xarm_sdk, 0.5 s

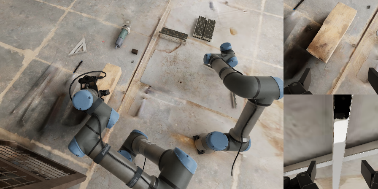R 507 -689 58, -36 -40 -84, 74 -67 0, 72. L 375 368 429, 46 0 -89, 1 -100 0, 88. Camera -8 183 1269, 36 -7 -93, -19 -98 0
right.set_servo_cartesian([506.9, -688.8, 58.2, 179.9, 32.9, 48.0])
right.set_gripper_position(694)
left.set_servo_cartesian([375.0, 368.2, 428.5, -179.9, -27.7, 0.3])
left.set_gripper_position(850)

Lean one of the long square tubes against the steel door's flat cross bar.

right.set_servo_cartesian([497.0, -698.7, 36.7, 180.1, 33.0, 48.0])
right.set_gripper_position(161)
